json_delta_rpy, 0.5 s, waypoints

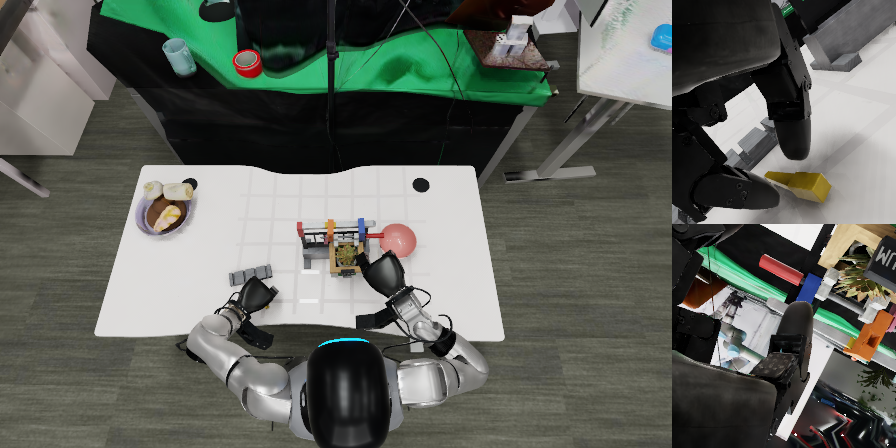R 277 -104 210, 56 -5 -83, 61 70 37, 59, tips -10 51 129, -3 121 127, -44 50 62. L 267 219 18, 23 11 -97, -43 90 0, 23, tips -14 -72 125, -14 -105 125, -52 -47 58. Camera 1 3 1077, 42 -2 -91, -8 -100 -2

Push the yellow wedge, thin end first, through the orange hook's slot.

{"right": {"position": {"x": 0.1, "y": 0.0, "z": 0.3}, "rotation": {"roll": 0.0, "pitch": 0.0, "yaw": 0.1}, "grip": 0.62, "thumb": {"thumb_x": 0.1, "thumb_y": 0.9, "thumb_z": 0.0}, "index": {"index_x": 0.2, "index_y": -0.8, "index_z": 0.0}}, "left": {"position": {"x": 7.6, "y": 4.9, "z": -11.1}, "rotation": {"roll": -0.2, "pitch": -0.5, "yaw": 0.5}, "grip": 0.00, "thumb": {"thumb_x": 0.6, "thumb_y": -4.8, "thumb_z": -1.3}, "index": {"index_x": 1.3, "index_y": 4.0, "index_z": -1.0}}}
